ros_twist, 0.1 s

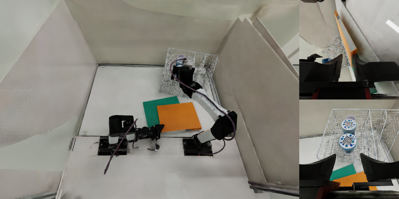R 435 -176 276, 94 -11 -33, -12 -99 -2, 87. L 110 -50 42, 21 -92 -32, -8 32 -95, 33. Camera -164 51 966, 49 -1 -87, 0 -100 1

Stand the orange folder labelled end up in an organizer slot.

right_twist: {linear: {x: -0.005, y: 0.005, z: 0.009}, angular: {x: 0.00, y: 0.00, z: 0.00}}
right_gripper: {position: 0.088}
left_twist: {linear: {x: 0.000, y: 0.000, z: 0.000}, angular: {x: 0.00, y: 0.00, z: 0.00}}
left_gripper: {position: 0.032}
